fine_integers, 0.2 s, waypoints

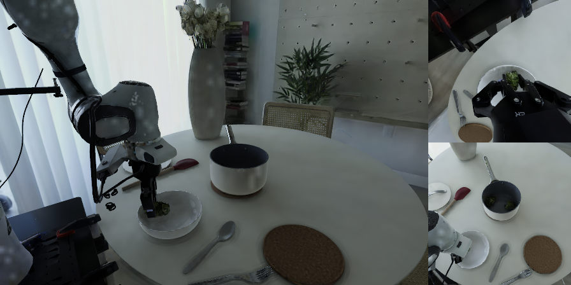R 347 -12 54, -1 0 -100, 45 89 -1, 37. Camera 173 -576 487, 52 76 -39, 82 -57 -1
34697,-1152,5446,-7271,-30493,59,3731

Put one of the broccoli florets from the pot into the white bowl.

35479,-1408,4909,-7567,-30414,45,0
